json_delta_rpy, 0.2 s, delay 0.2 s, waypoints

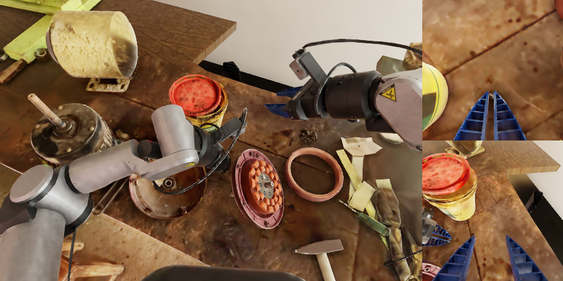R 543 -164 170, 49 58 -65, 76 -65 0, 48. L 457 -40 14, 33 -39 -86, -77 -64 0, 8. Camera 128 -15 659, 51 2 -86, 5 -100 0

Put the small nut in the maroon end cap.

{"right": {"position": {"x": 0.0, "y": -0.3, "z": 0.2}, "rotation": {"roll": 0.0, "pitch": 0.2, "yaw": 0.6}, "grip": 0.49}, "left": {"position": {"x": -10.6, "y": 13.5, "z": 32.0}, "rotation": {"roll": -0.1, "pitch": -0.4, "yaw": 0.0}, "grip": 0.00}}
